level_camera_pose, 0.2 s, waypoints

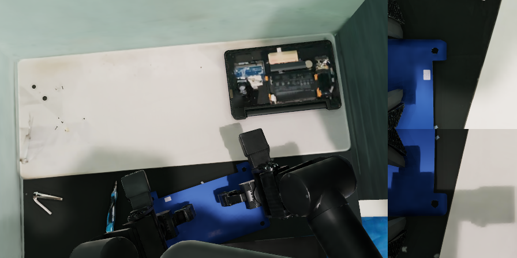R 118 1179 36, -18 98 5, 94 15 31, 71. L -64 1181 -26, 10 98 16, 94 -15 31, 72. Camera 1186, 0 99 15, 100 0 0
R529795259482598505594515531071 L484795244510598516594485531072

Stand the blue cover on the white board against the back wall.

R529795258482598504594516531070 L485795244512598516594484531070
